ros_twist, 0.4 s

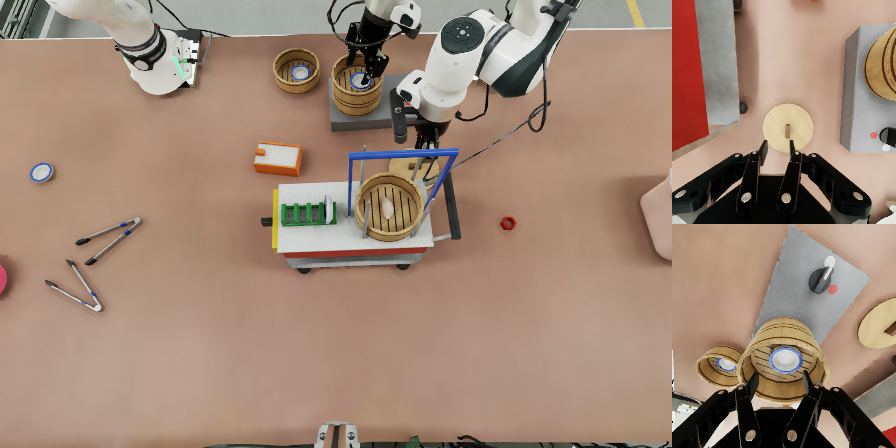R 103 66 145, 16 -30 -94, 86 51 -2, 74. L 338 223 123, 2 0 -100, -100 -4 -2, 39. Camera 829 27 933, -35 -2 -94, 0 100 -2

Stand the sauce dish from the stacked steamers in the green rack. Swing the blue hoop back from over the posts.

right_twist: {linear: {x: 0.001, y: 0.000, z: -0.033}, angular: {x: 0.00, y: 0.00, z: 0.00}}
right_gripper: {position: 0.074}
left_twist: {linear: {x: 0.023, y: -0.003, z: 0.114}, angular: {x: 0.00, y: -0.03, z: 0.00}}
left_gripper: {position: 0.042}
